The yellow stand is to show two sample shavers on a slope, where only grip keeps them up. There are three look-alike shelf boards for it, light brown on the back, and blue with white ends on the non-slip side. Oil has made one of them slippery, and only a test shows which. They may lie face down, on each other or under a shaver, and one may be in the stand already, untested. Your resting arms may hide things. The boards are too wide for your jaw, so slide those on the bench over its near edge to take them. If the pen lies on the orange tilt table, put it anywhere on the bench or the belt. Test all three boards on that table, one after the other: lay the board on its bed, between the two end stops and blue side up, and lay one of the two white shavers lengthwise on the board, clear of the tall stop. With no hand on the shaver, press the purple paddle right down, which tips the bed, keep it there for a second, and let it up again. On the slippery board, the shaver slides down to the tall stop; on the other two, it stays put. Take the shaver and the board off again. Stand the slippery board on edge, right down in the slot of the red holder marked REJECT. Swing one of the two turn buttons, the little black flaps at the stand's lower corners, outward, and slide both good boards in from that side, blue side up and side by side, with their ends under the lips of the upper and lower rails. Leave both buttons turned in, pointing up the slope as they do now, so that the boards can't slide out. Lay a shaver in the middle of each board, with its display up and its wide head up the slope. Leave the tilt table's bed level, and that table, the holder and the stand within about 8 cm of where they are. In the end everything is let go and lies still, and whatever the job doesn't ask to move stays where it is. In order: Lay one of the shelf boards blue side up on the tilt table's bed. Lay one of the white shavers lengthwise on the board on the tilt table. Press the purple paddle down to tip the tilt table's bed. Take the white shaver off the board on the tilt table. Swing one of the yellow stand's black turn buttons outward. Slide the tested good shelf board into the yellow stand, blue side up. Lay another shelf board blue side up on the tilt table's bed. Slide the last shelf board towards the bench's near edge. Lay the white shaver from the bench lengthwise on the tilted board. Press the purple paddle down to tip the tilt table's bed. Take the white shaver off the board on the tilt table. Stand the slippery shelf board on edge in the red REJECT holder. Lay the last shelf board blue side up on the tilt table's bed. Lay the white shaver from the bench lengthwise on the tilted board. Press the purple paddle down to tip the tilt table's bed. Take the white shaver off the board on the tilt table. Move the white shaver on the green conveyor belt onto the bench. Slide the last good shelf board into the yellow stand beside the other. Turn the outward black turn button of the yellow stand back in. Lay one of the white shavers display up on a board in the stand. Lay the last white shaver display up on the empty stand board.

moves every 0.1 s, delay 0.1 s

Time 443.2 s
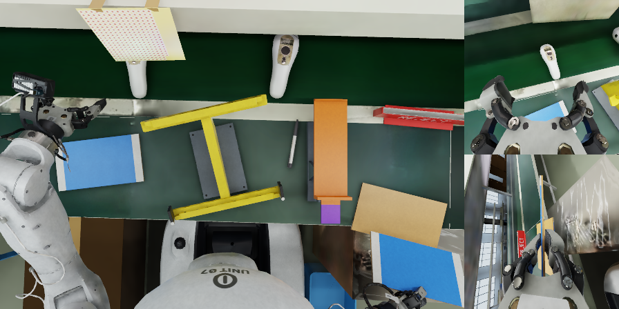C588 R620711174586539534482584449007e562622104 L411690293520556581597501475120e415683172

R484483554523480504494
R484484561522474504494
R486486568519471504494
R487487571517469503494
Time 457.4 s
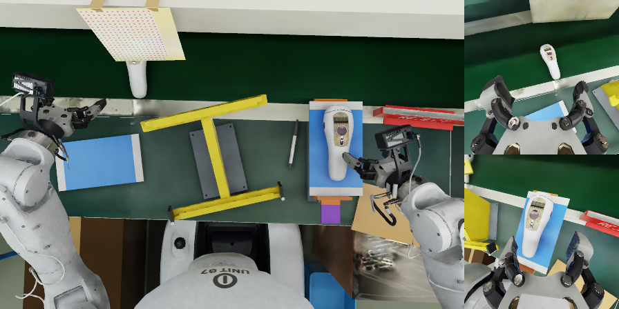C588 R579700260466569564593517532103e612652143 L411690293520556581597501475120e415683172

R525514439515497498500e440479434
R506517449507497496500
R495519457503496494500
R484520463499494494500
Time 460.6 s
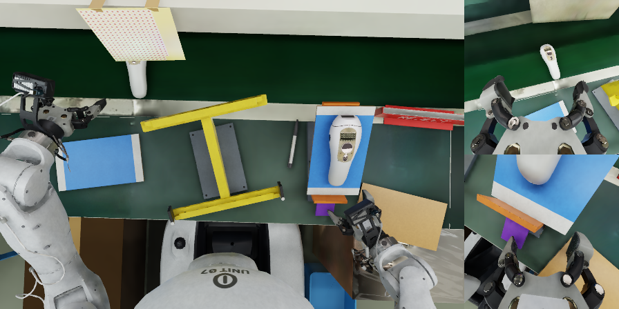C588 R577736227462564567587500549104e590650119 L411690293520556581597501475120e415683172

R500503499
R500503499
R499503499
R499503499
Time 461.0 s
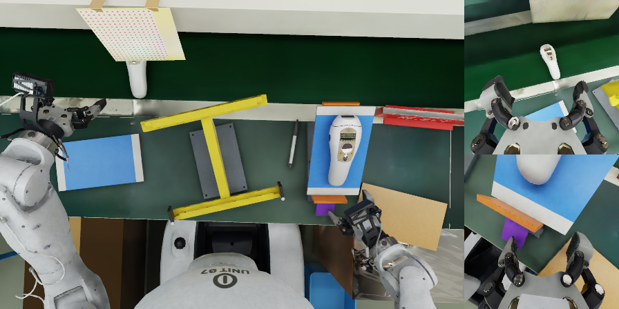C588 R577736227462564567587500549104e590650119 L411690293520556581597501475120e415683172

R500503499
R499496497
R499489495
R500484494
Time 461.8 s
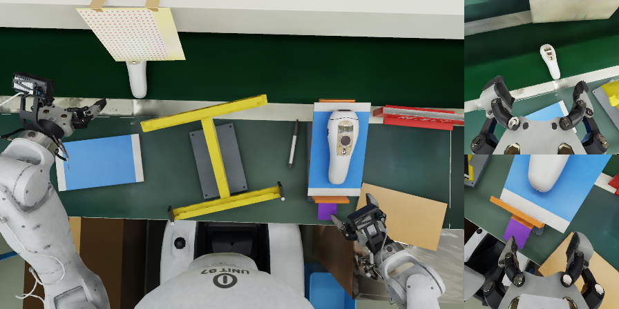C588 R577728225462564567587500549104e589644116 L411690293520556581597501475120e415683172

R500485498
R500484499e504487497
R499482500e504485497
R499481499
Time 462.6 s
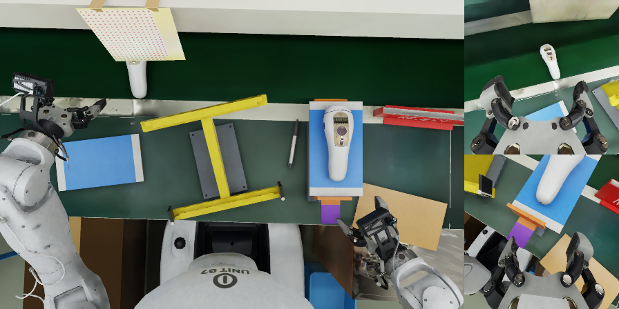C588 R577715225462564567587500549104e590635113 L411690293520556581597501475120e415683172

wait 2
R499492512495502504500
R498483525491503508500
R497479536492503507500
R498483537492504504500
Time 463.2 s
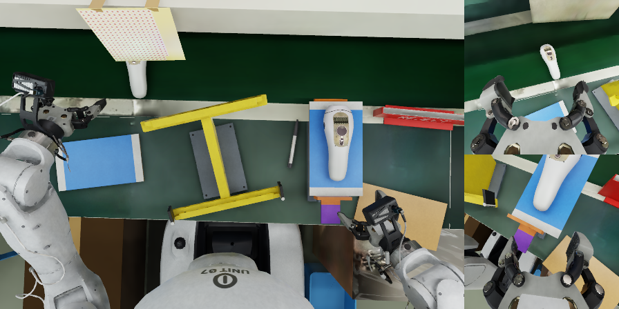C588 R576711230460567562589512545104e596637118 L411690293520556581597501475120e415683172

R496490539491505500500
R495494541492506497500e543510549
R487491549492511494500e549507568
R480489555490516490500
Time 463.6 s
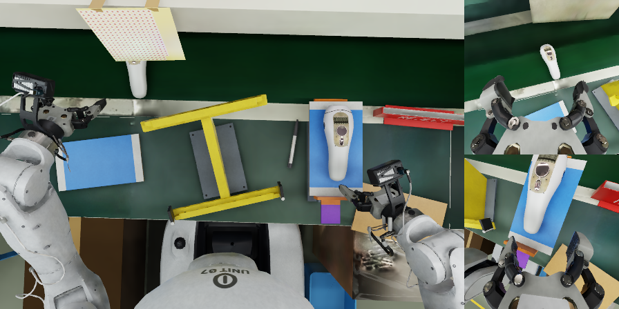C588 R577708246468576557594517530104e612641136 L411690293520556581597501475120e415683172

R474485553492515488500
R477485550493515487500e534388666
R486487540495512487500e508382645
R501494533494513483500e485402622
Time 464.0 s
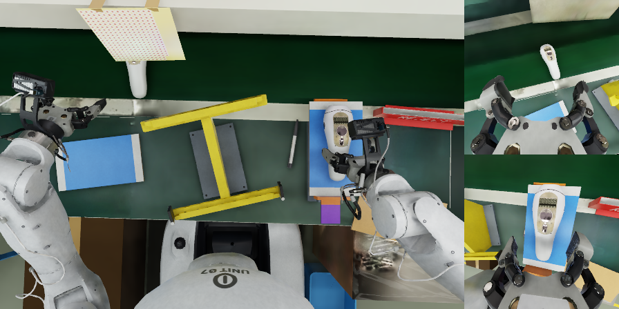C588 R566704263483583553599513510104e628631174 L411690293520556581597501475120e415683172

R503498523496508485500e480439582
R497499512498501492500e485474542
R498501502
hold
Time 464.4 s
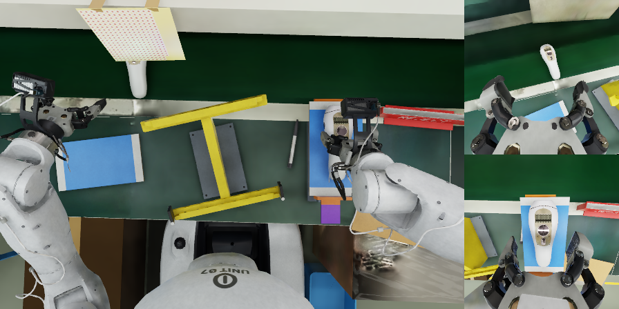C588 R567702270499587550600501501104e625609200 L411690293520556581597501475120e415683172

hold
hold
R501511504
R501523506500501499500
R501530506
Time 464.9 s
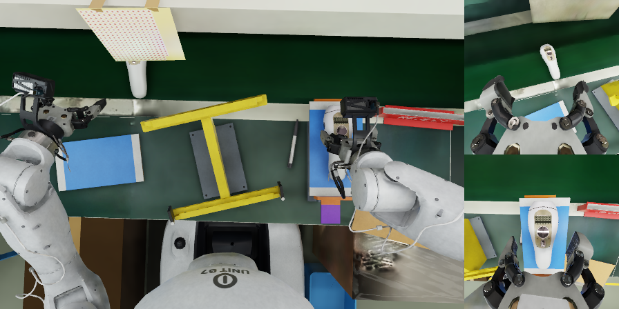C588 R567705271499587550600501500104e625610202 L411690293520556581597501475120e415683172

R500532505
R500528505
R500524504
R500513502500501500460
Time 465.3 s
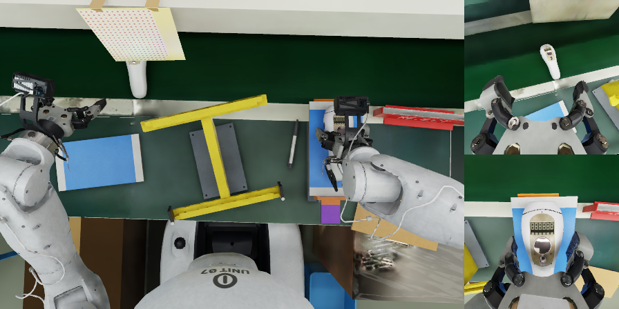C588 R567716274500587550600500500104e622613209 L411690293520556581597501475120e415683172

R500505500500501500460
R500500501500500500460
R500499501500500500460
R500499501500500499460
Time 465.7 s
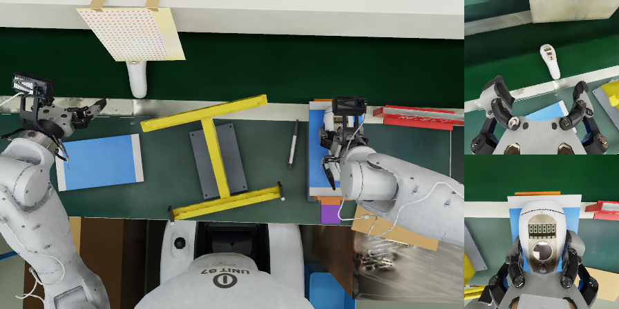C588 R567718274500587549600500499079e621614211 L411690293520556581597501475120e415683172

R500500501500500499460
hold
hold
hold
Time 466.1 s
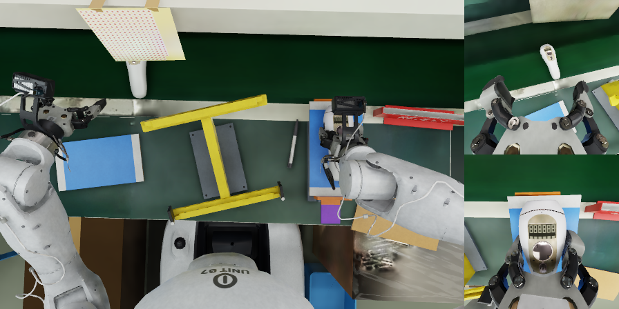C588 R567718274501587549600499499079e621614211 L411690293520556581597501475120e415683172

hold
R500500499
R500500497
R501502496
R501504495
R500505494
R500504493e498495502
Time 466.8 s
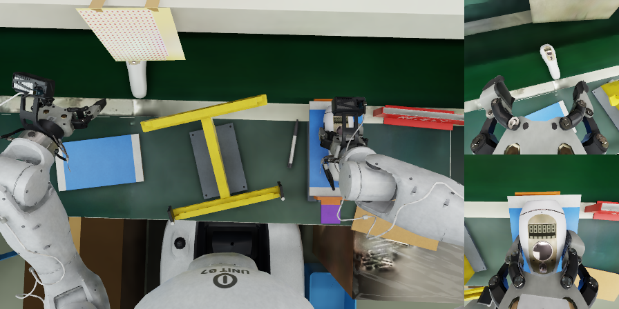C588 R567718274501586550600499499079e621614211 L411690293520556581597501475120e415683172

R500503492e498493502
R501502491
R500502492
R500503494
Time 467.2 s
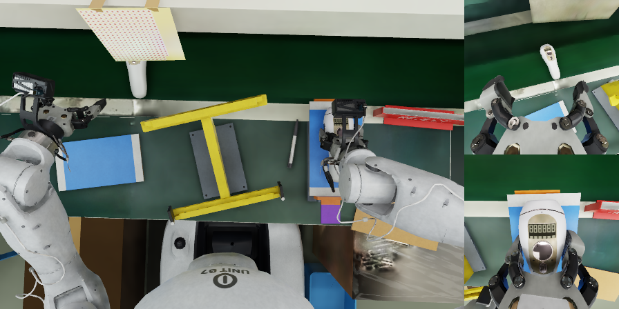C588 R567718273501586551600499499079e621613211 L411690293520556581597501475120e415683172

R500503495
R500504495
R500504495
R500503495
R500502495
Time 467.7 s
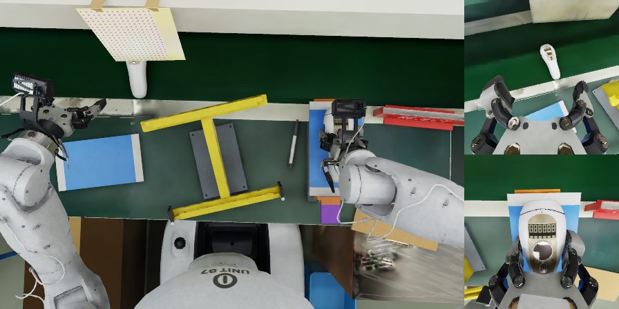C588 R567718273501586551600499499079e621613211 L411690293520556581597501475120e415683172

R500501495
R500501496
R500502497
R500502497
R500503497
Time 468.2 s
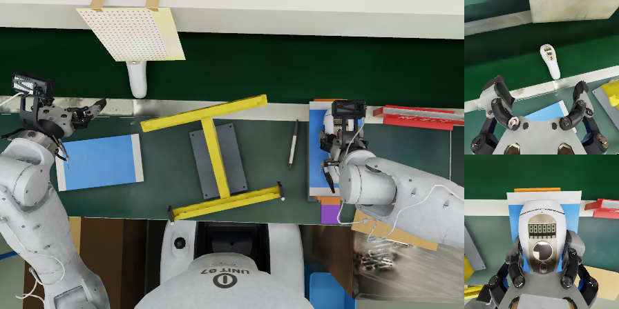C588 R567718272501587550600499499079e621613211 L411690293520556581597501475120e415683172

R500503497
R500502497
R500501497
R500499497
R500499496
R500500496
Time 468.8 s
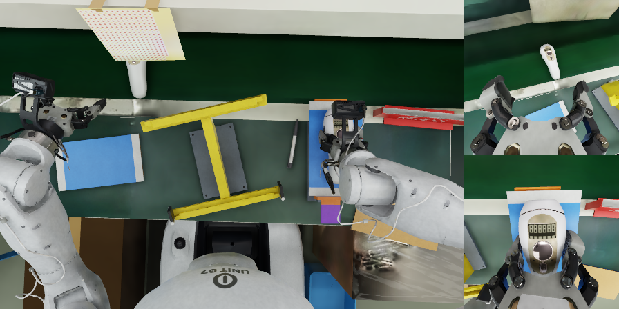C588 R567718271501587550600499499079e621613211 L411690293520556581597501475120e415683172

R500502497
R501503496
R501503495
R501503494e498494503
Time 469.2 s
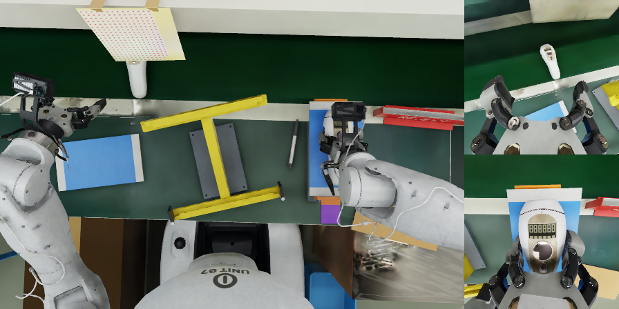C588 R567718271501586550600499499079e621613211 L411690293520556581597501475120e415683172

R500503493e497492504
R500503492
R500504493
R500503494
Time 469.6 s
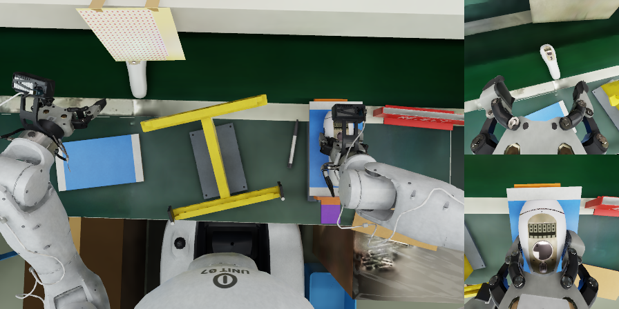C588 R567718270501586551600499499079e620612211 L411690293520556581597501475120e415683172

R500503494
R500503495
R500503495
R500504495
R500504495
R500504495
R500503495
R500502495
R500502495
R500502495
R500502496
R500502496
R500502496
R500502496
R500502495
R500502494
R500503493
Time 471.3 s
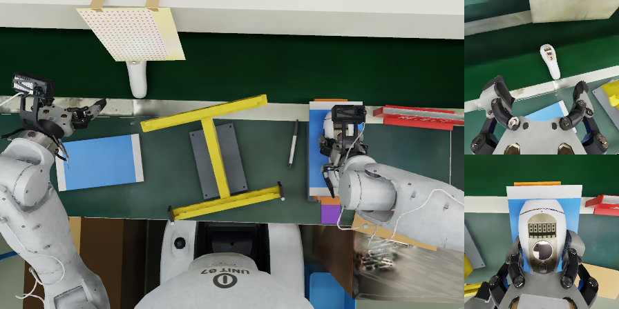C588 R567718269501586550600499499079e621611211 L411690293520556581597501475120e415683172

R500502493
R500502493e498494502
R500502493e497492503
R501502493
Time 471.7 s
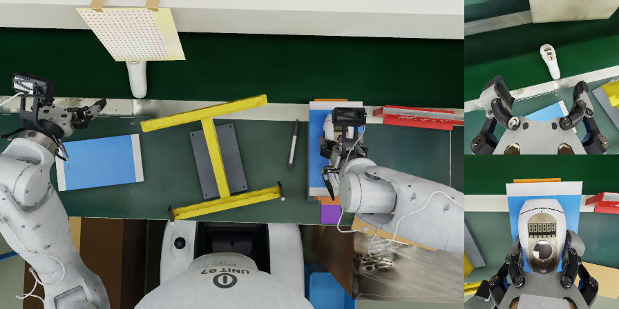C588 R567718268501586551600500499079e621611211 L411690293520556581597501475120e415683172

R500502493
R500502495
R500502496e498496502
R500502496e498496502
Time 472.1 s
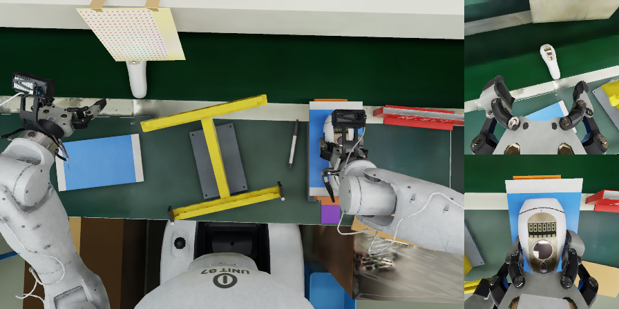C588 R567719267501586550600499499078e620610211 L411690293520556581597501475120e415683172

R500501496
R500502497
R500502497
R500502498
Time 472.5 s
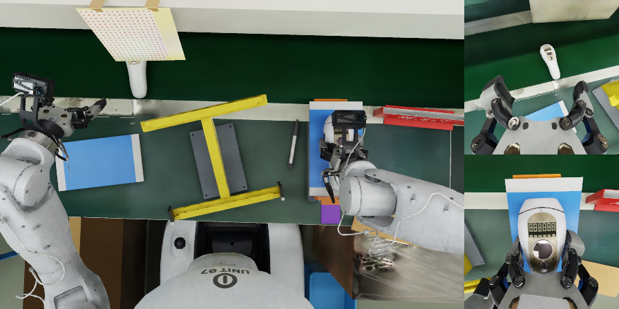C588 R567719267501586550600499499078e620608211 L411690293520556581597501475120e415683172

R500502498
R500501498
R500501498
R500501498
R500501498
R500502498
R500502498
R500502498
R500502498
R500489500
R500477502
R500471511503499501490
R501473517505498500490
R506479525506496500490e497482496
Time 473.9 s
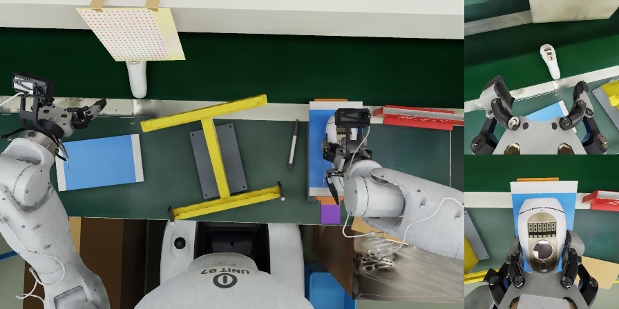C588 R568712266500588548600500500078e621604208 L411690293520556581597501475120e415683172

R508481535509493500490e495482498
R517478553514489498490
R520477563516486499490
R523476570519484499490
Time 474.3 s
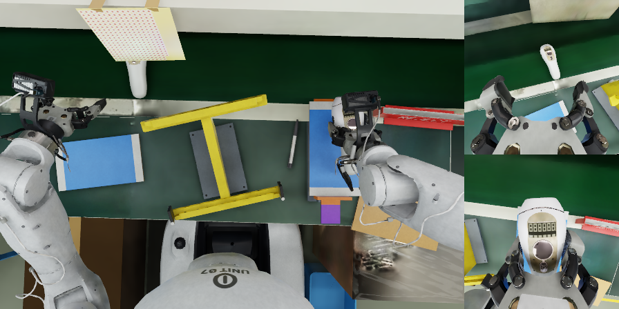C588 R570705281492581558599500514078e620599207 L411690293520556581597501475120e415683172

R523477570521482499490e502508501
R522480570522482499490e502517507
R522483570523484501490
R518488566521488501490
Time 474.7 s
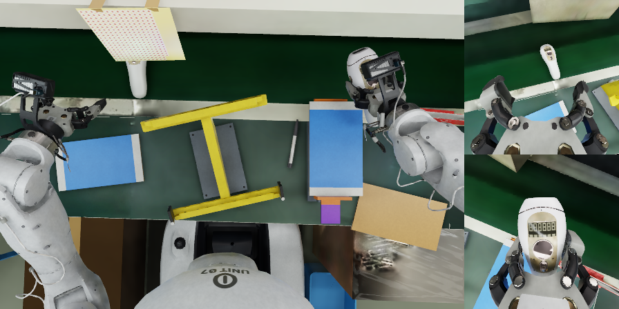C588 R577697308473561575592493539078e619602210 L411690293520556581597501475120e415683172

R516493562519492501490
R509499552515497502490e486530528
R508504544511502502490e486531523
R502509533505507503490
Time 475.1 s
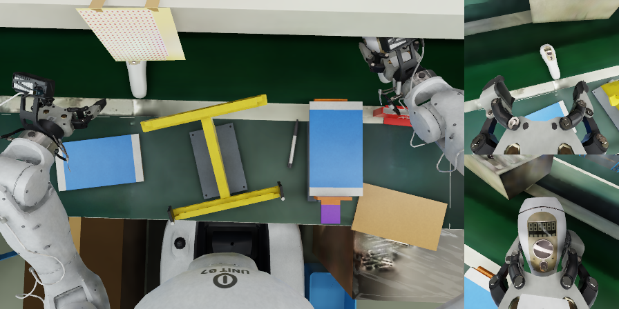C588 R584695331466542584589485544078e614611221 L411690293520556581597501475120e415683172

R499511528501511503490
R495518521494514502490
R493523517490516502490
R489529510483517502490
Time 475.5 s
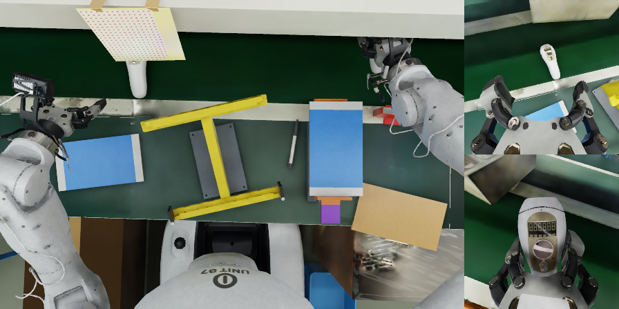C588 R585704340481545587596489527078e608618228 L411690293520556581597501475120e415683172

R487535505478517502490
R485534501477515502490e475514518
R485534498477512502490e473518517
R487533493480510502490
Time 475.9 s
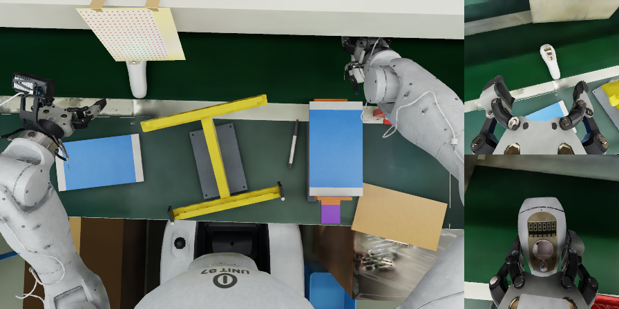C588 R582721338498572569600497505078e598622236 L411690293520556581597501475120e415683172

R487530491483507501490
R490524492487505501490
R492517496490504501490
R495507500496502501490
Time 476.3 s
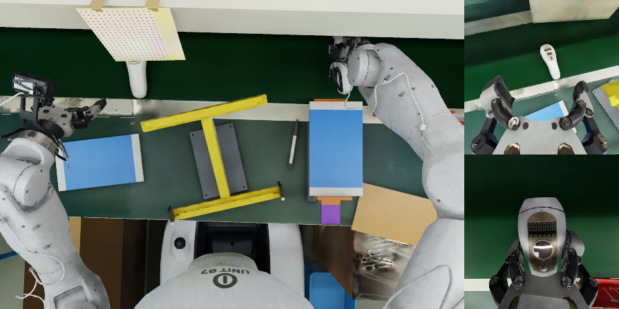C588 R578734332503588548600499496078e589629240 L411690293520556581597501475120e415683172

R497499505
R499496505
R499495505
R499495505
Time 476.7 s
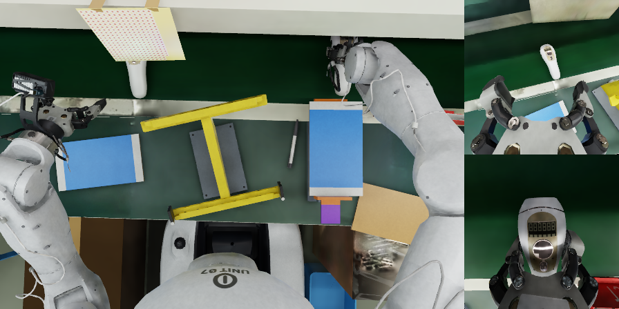C588 R577736332503589545600500495078e587630241 L411690293520556581597501475120e415683172

R499495505
R500496504
R500498503
R501499502
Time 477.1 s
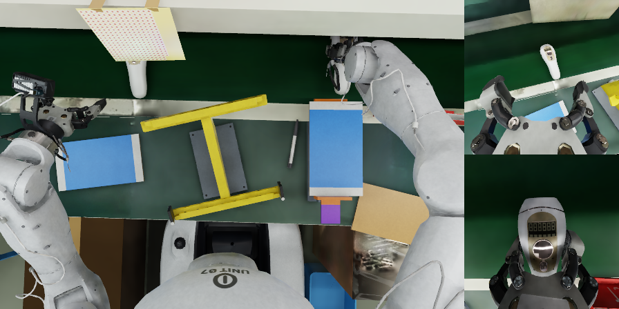C588 R577735333502589546600500495078e587630241 L411690293520556581597501475120e415683172

hold
hold
hold
R499507500499499499490
R499515500
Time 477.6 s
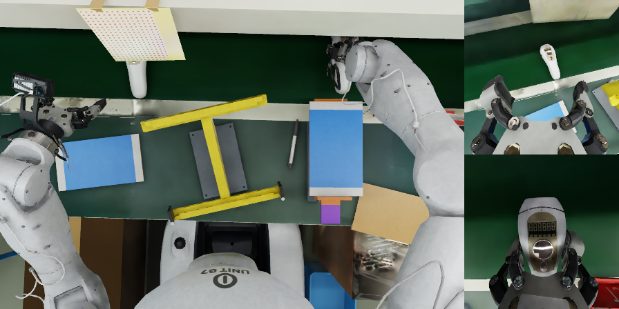C588 R577735333503588547600500495078e587631241 L411690293520556581597501475120e415683172

R499517498
R500515498
R500512500
R500512500
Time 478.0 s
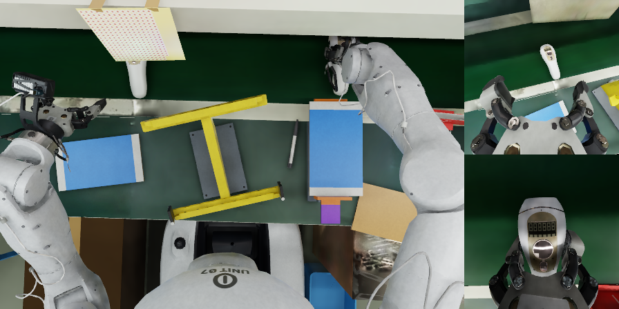C588 R577740333503589546600499495078e584635242 L411690293520556581597501475120e415683172

R500508499499500499525
R499505498499500499525
R499504497499500500521
R501502498499500500505
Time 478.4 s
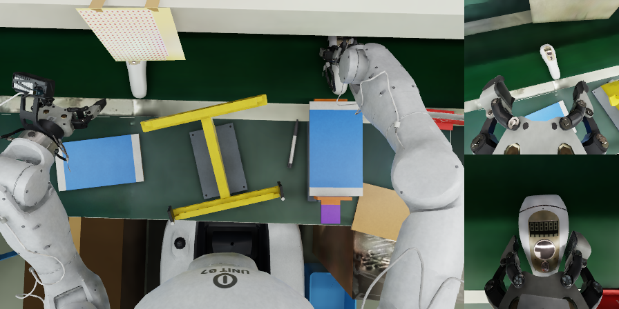C588 R576742333503589546600499496099e582637242 L411690293520556581597501475120e415683172

R501501498
R501501498
R500501498
hold
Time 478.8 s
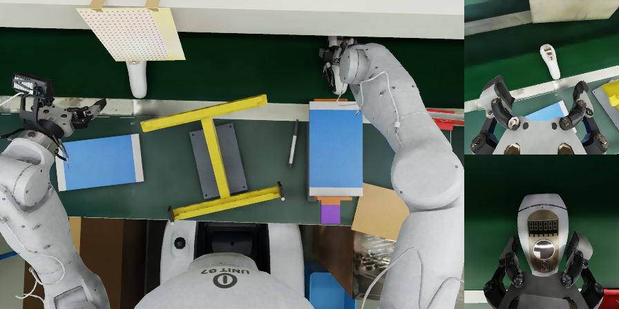C588 R576743333503589546600499496101e582637242 L411690293520556581597501475120e415683172

hold
hold
hold
R501485497 L508503487497497494469
R500470493 L517506475493495488469
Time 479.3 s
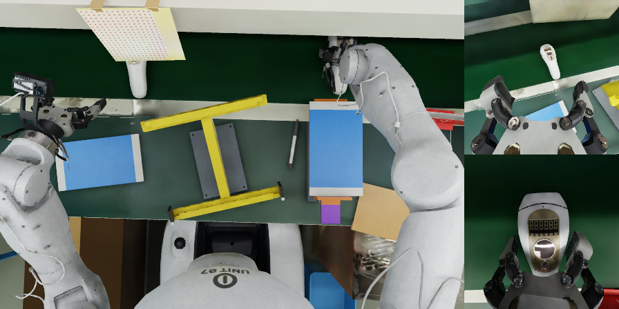C588 R576742332503589545600498496101e583636241 L411690292521556580597499476115e416683171

R500460494 L529511459490493480480
R500460493 L536513450489491475500
R506462489502500504500 L535515441485493474500e520493454
R513464487503501507500e540479477 L531514438483497474500e505487453
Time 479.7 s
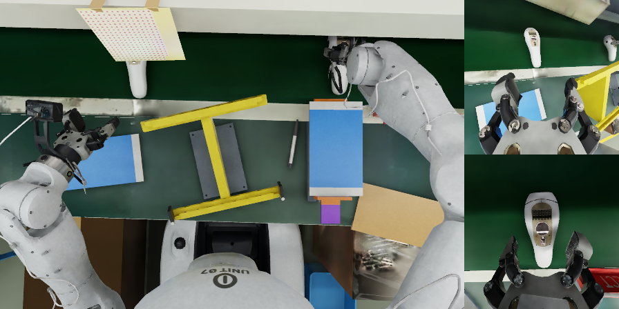C588 R577728329503589545600499495101e593624238 L424694275531560574593467488090e425684160

R523461478503503513460e553482461 L523516436479500476500
R525455470504504519460 L520516435477502477500
R529453462506505523460 L519514436476503479500e486481466
R528455456507505526460 L519514436475503480500e470471460
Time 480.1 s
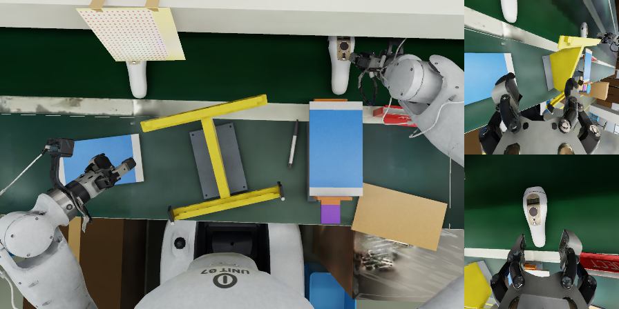C588 R585713318486586549598520492065e613617222 L436699249555564554575434503090e426679145

R525464451506505528471 L522517435473502482500
R523471450506506528486 L524519437472499484500
R518482450506506528500e518525424 L530516447475495486500e495470466
R516489451507507528500 L534516454477493489500e502470467
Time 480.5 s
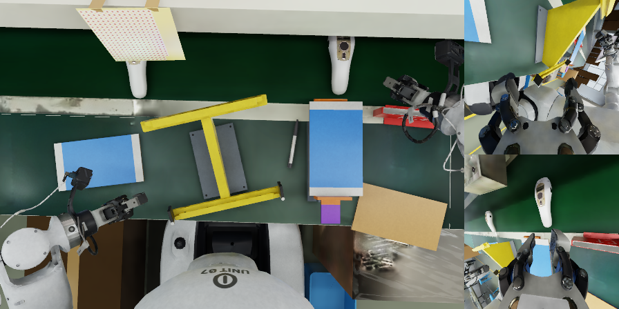C588 R593699298458570558581557490030e628620191 L445704225571563532555422530090e420668131

R512500448506507528500 L541516462481488490500
R508507447505506528500 L546515469484483491500
R502519446504505528500 L546513478489482492500e536468470
R500526446504506528500 L544511486493482492500e535467476
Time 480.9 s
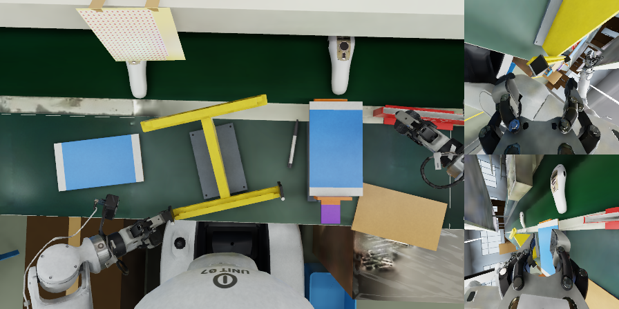C588 R595697279439541568550586493030e630627171 L461710212573561531537427558090e429657119

R495537446503506525500 L535509489495486494500
R490539448498506520500 L527506494497489496500
R492532468499501513500 L514502498499495498500
R491529478502500511500 L506500499
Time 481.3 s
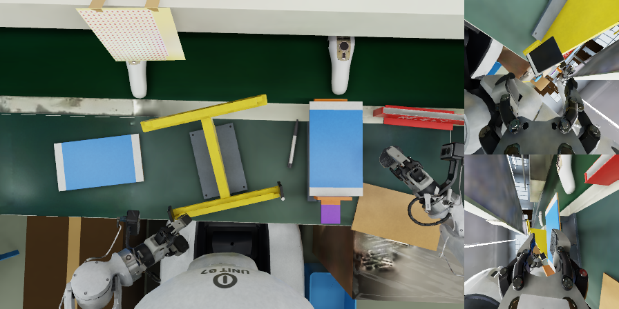C588 R592708260436517575518598494030e630627174 L473713209571558540520429567090e441648113

R489529481507501515500e465594433
R486536477508502518500e456607426
R482543472508502520500e447620420
R482543472508502520500e447620420
R482543472508502520500e447620420
R482543472508502520500e447620420
R482543472508502520500e447620420
R482543472508502520500e447620420
R482543471508502520500e447620420
R482543471508502520500e447620420
R482543471508502520500e447620420
R482543471508502520500e447620420
R482543471508502520500e447620420
R482543471508502520500e447620420
R482543471508502520500e447620420
R482543471508502520500e447620420
R482543471508502520500e447620420
R482543471508502520500e447620420
R482543471508502520500e447620420
R482543471508502520500e447620420
R482543471508502520500e447620420
R482543471508502520500e447620420
R482543471508502520500e447620420
R482543471508502520500e447620420
R482543471508502520500e447620420
R482543471508502520500e447620420
R482543471508502520500e447620420
R482543471508502520500e447620420
R500500500500500500500 L499511504
L498522509
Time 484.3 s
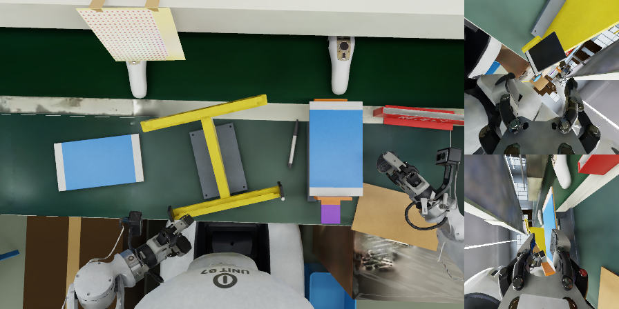C588 R592709258436518575518598492030e630627175 L474714209571558541520429567090e442649113

L498523510499499500500
L498519508
L495512504
L492506501
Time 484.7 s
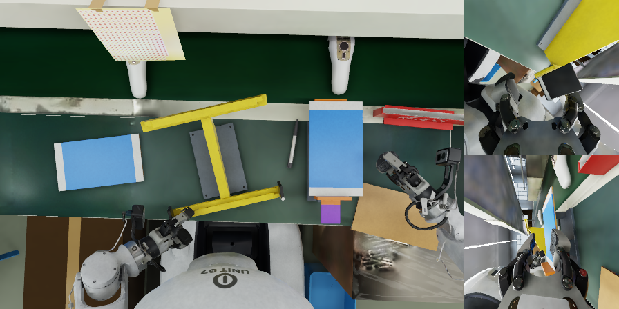C588 R592709258436518575518598492030e630627175 L473722212570558541519429568090e441654116

L489502499
L488500498
L488500497
L488500496
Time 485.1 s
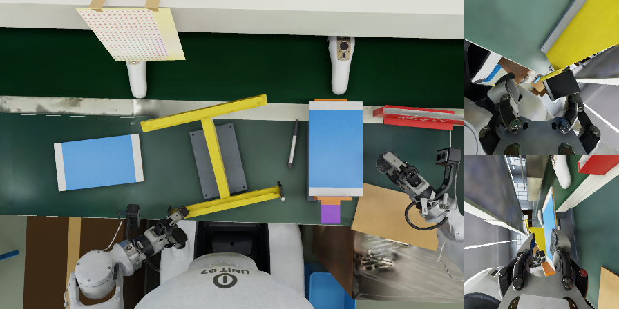C588 R592709258436518575518598492030e630627175 L469723212570558541519429568090e439655117

L489501495
L489502493
L488504492
L488504491
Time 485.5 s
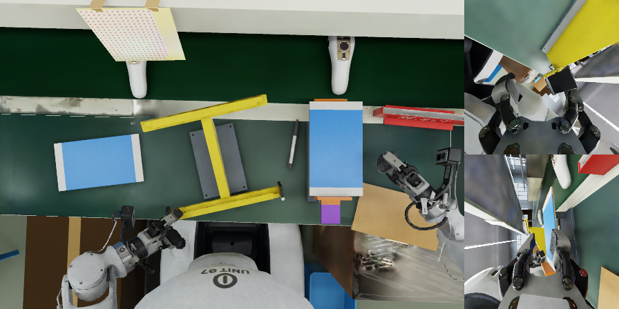C588 R592709258436518575518598492030e630627175 L466722211571557542518428567090e438655116

L487504492
L487504492
L487505492
L488504492e488495497
